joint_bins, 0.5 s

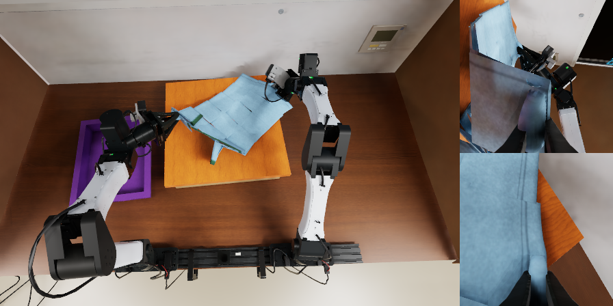R joints -4 138 120 -32 -29 -60, 613 -215 131, 59 44 -68, 79 -50 36, 11. L joints 3 83 48 17 53 -78, 399 134 260, 61 -77 -18, 16 -10 98, 13. Camera -33 -29 918, 42 0 -91, -3 -100 -1

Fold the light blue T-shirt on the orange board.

127 130 126 131 128 129 0 126 142 125 113 119 154 0
